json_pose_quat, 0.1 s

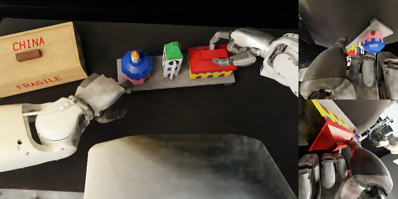R 530 -136 127, -8 64 -76, -99 -12 0, 25, tips -53 -74 199, -51 -108 200, -28 -75 100, -8 -78 93, 10 -86 82. L 366 114 143, 16 -28 -94, 97 -15 21, 40, tips -50 71 197, -48 121 197, -26 77 97, -6 79 93, 13 86 84. Camera 175 37 783, 30 2 -96, 6 -100 0
{"right": {"position": [0.530, -0.136, 0.127], "rotation": [0.226, -0.704, 0.622, 0.259], "gripper": 0.025, "thumb": [-0.053, -0.074, 0.199], "index": [-0.051, -0.108, 0.200], "middle": [-0.028, -0.075, 0.100], "ring": [-0.008, -0.078, 0.093], "little": [0.010, -0.086, 0.082]}, "left": {"position": [0.366, 0.114, 0.143], "rotation": [0.164, 0.758, 0.631, -0.029], "gripper": 0.040, "thumb": [-0.050, 0.071, 0.197], "index": [-0.048, 0.121, 0.197], "middle": [-0.026, 0.077, 0.097], "ring": [-0.006, 0.079, 0.093], "little": [0.013, 0.086, 0.084]}}

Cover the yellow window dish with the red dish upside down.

{"right": {"position": [0.530, -0.135, 0.127], "rotation": [0.221, -0.704, 0.623, 0.259], "gripper": 0.040}, "left": {"rotation": [0.164, 0.758, 0.631, -0.028], "gripper": 0.043, "thumb": [-0.050, 0.072, 0.197]}}
